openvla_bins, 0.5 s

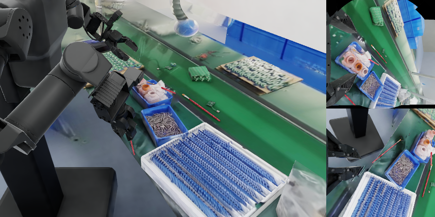R -113 85 856, 4 51 86, 90 35 -25, 23. L -129 -243 1269, 77 62 14, -28 54 -79, 108. Camera 736, 1 -82 -58

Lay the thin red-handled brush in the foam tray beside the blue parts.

112 115 200 104 68 96 53 128 128 128 128 128 128 255
